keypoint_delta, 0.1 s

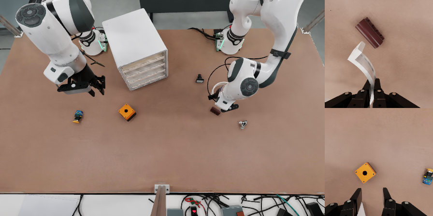R -302 595 289, 5 99 -12, -99 3 -16, 40. L 303 836 373, -6 95 30, -96 2 -27, 8. Camera 933, -2 94 34, 100 2 0

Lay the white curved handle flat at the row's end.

R574544500502499484494497479 L450481470475496487452497497
